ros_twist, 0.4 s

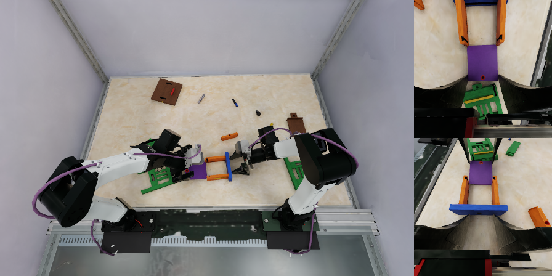R 223 -102 21, -9 93 -35, 100 10 0, 59. L 200 85 35, 7 -63 -78, -100 -9 -1, 77. Camera -108 -19 862, 48 3 -88, 0 -100 -3

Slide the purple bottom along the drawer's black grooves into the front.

right_twist: {linear: {x: -0.002, y: 0.008, z: -0.002}, angular: {x: 0.00, y: 0.00, z: 0.00}}
right_gripper: {position: 0.060}
left_twist: {linear: {x: 0.000, y: 0.000, z: 0.000}, angular: {x: 0.00, y: 0.00, z: 0.00}}
left_gripper: {position: 0.065}
